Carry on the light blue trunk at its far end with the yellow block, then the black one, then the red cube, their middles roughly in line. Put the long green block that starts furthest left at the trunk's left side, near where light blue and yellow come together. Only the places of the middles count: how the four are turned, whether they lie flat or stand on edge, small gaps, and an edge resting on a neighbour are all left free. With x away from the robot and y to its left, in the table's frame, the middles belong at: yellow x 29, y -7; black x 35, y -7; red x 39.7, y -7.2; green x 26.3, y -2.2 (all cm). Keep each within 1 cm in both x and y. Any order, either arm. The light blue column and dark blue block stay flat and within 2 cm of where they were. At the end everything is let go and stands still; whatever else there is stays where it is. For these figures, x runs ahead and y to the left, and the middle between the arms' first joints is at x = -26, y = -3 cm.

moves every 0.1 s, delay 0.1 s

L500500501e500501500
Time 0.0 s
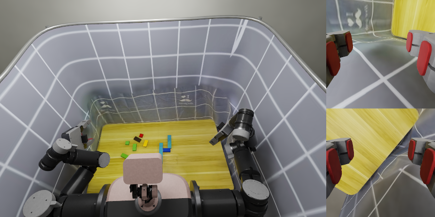C550 R584736390500595531573479565104e604693350 L379723395496563577504577437105e418699336

L498500503498499503500e502504498
L497501505496498506500e503508496
L498502508495498508500e504511495
L500502511494497510500e505513493
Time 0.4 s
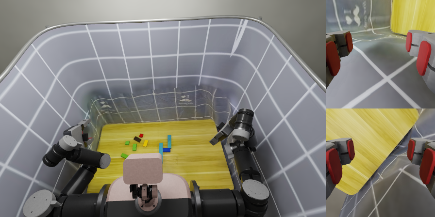C550 R584736390500595531573479565104e604693350 L378723396490566575501575434106e419701335

L502502514493497512500e505515492
L505502517494497515500e505517491
L509504518495497516500e506519489
L514508519496497517500e505519488
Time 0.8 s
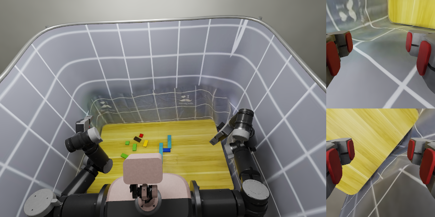C550 R584736390500595531573479565104e604693350 L379723402476569568493569428106e421707333

L517510519497497517500e505519488
L519514518497497517500e504517488
L519516517499498516500e504516488
L518518515500499515500e503516487
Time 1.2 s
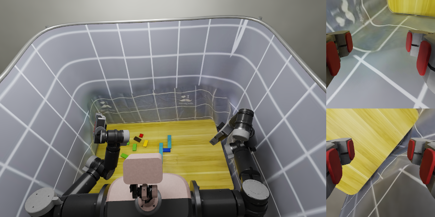C550 R584736390500595531573479565104e604693350 L385727411456565563481561423106e423715328

L517520512501499513500e502514489
L515519509501499511500e501512490
L511516506501500509500e502509492
L508512504501500506500e501507493
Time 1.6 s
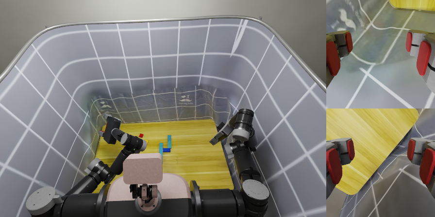C550 R584736390500595531573479565104e604693350 L392735416444555562471557423106e424721323

L504507503501500504500e501504496
L502502502e500502498
hold
hold
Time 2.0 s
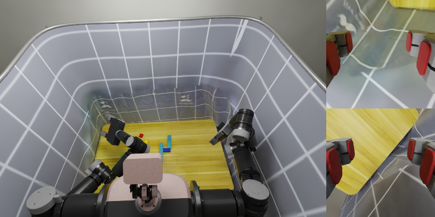C550 R584736390500595531573479565104e604693350 L394739418440550562467555424106e424723321

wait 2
Le500501499
L502501503502501499500e501503496
L503502508504502499500e501508491
L502503510505503500500e501511486
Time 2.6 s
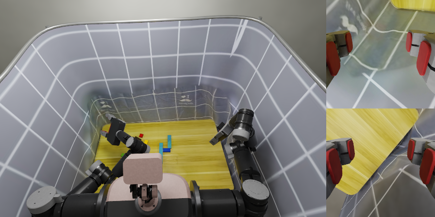C550 R584736390500595531573479565104e604693350 L395739419441550564466556425106e424723320

L502503511506503500500e501513482
L501503511506504500500e501514478
L499503510507505501500e501516474
L498502508507504503500e501516470
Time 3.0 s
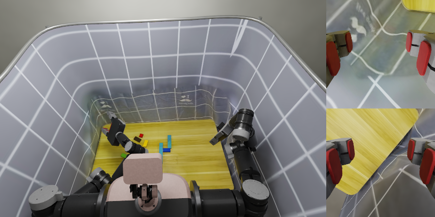C550 R584736390500595531573479565104e604693350 L396739425446542573461564434106e425729312

L497502506506504504500e502514468
L497502504506506506500e501513465
L496503501505506508500e500512462
L498506498503507509500e501508463
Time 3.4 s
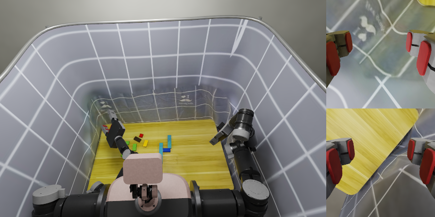C550 R584736390500595531573479565104e604693350 L396737428449529581451567445106e426735298

L501508497502508509500e501506463
L504511495500508510500e501503465
L507515493498508511500e501501468
L510519493497509511500e500499470
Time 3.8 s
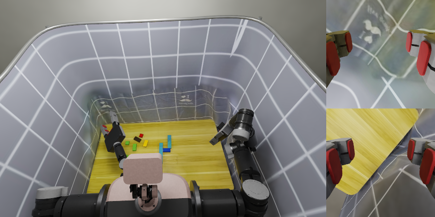C550 R584736390500595531573479565104e604693350 L397739428455521587437562452106e427737285

L512522492496509510500e500498472
L512522491495508508500e501497477
L511520492495507507500e501496482
L508517494497505505500e500497486
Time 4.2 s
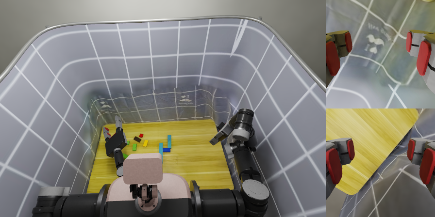C550 R584736390500595531573479565104e604693350 L402746425464520591423549459106e427737273

L505511496498503503500e500498492
L501505498e500499497
hold
hold
